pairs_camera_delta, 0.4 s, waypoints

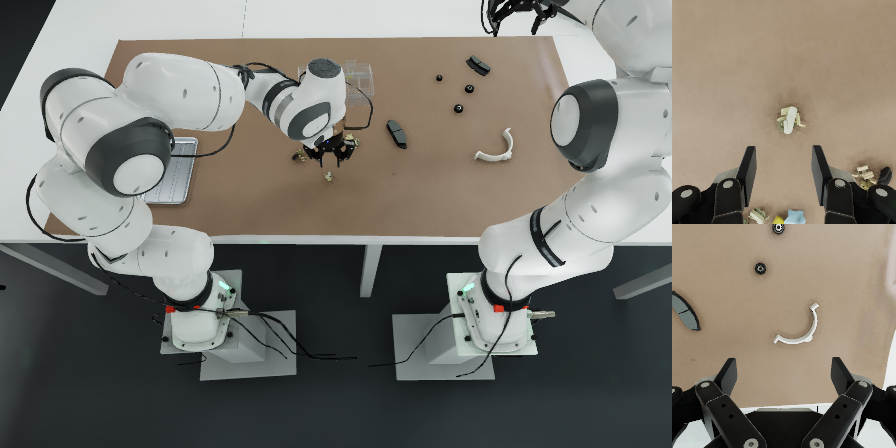R 430 -459 934, 8 49 87, 100 0 -9, 87. L -17 -177 1111, 2 43 90, -100 -2 3, 45. Camera 987, -2 -43 -90

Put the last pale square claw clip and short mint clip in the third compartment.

R: position x=+0 y=+0 z=+0 grip=+1 | L: position x=-6 y=+26 z=+42 rotation rx=+0.1 ry=-0.3 rz=+0.0 grip=+1
